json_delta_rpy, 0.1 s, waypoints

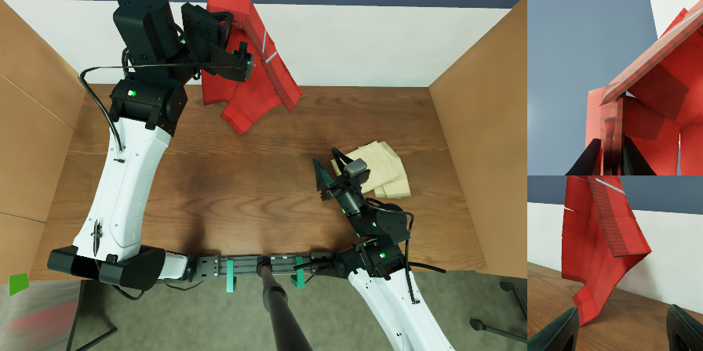R 262 -145 320, 90 44 1, 44 -90 1, 52. L 481 79 489, 86 -50 -12, -3 19 -98, 12. Camera 65 30 785, 32 -4 -95, -3 -100 4

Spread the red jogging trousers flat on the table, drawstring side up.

{"right": {"position": {"x": 1.1, "y": 0.8, "z": -3.0}, "rotation": {"roll": -0.2, "pitch": 0.4, "yaw": 0.2}, "grip": 0.54}, "left": {"position": {"x": 0.5, "y": 0.3, "z": -0.3}, "rotation": {"roll": -0.4, "pitch": 0.0, "yaw": 0.3}, "grip": 0.00}}
